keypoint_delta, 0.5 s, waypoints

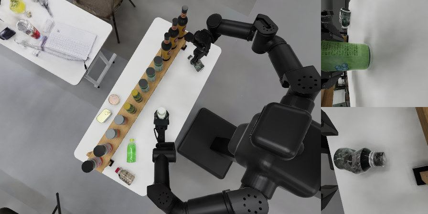R 272 1024 468, 18 97 -18, 72 0 69, 93. L 11 1060 118, 2 50 86, -100 0 3, 55. Camera 1124, 0 99 14, 100 0 0

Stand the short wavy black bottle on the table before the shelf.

R510559485499499504498499493 L501496492472499500526500499
